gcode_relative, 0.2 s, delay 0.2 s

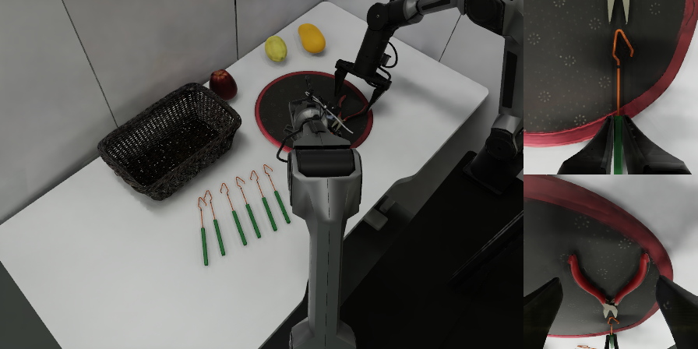R 351 -260 35, -6 33 -94, -98 -19 0, 87. L 314 -66 20, 4 -31 -95, -98 -19 2, 7. Camera -14 451 839, 38 -39 -84, -71 -71 1

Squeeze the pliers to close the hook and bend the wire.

T1 G91 G1 X-0.1 Y-0.5 Z-3.1 A0.0 B0.0 C0.0 S88.3
T2 G91 G1 X0.9 Y-4.7 Z-0.4 A0.0 B0.0 C0.0 S0.0
